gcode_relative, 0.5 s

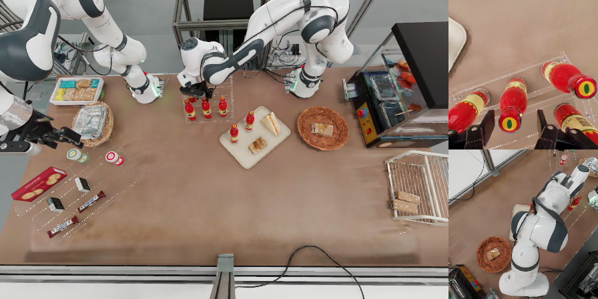R 185 -640 191, -1 1 -100, -30 -96 0, 55. Camera 843 -492 1067, -37 -3 -93, 0 100 -3

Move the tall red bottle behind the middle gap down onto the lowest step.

G91 G1 X52.1 Y1.5 Z64.6 A-0.1 B0.2 C0.1 S87.8
